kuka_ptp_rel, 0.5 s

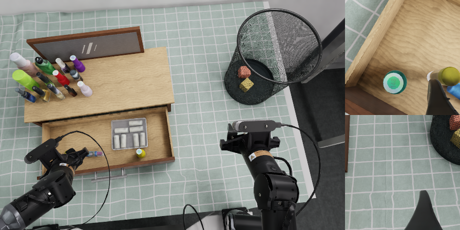R joints -10 48 -37 11 38 -12, 254 -305 215, 71 -3 -71, -3 -100 0, 54. L joints -50 79 -40 39 55 -104, 234 199 100, 44 25 -86, 51 -86 0, 29. Camera 124 -103 842, 28 -3 -96, -9 -100 1

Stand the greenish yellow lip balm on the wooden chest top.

R: GRIP(54.9)
L: PTP_REL {A1 4.05, A2 4.11, A3 2.63, A4 4.13, A5 -7.16, A6 -2.58}
L: GRIP(26.4)
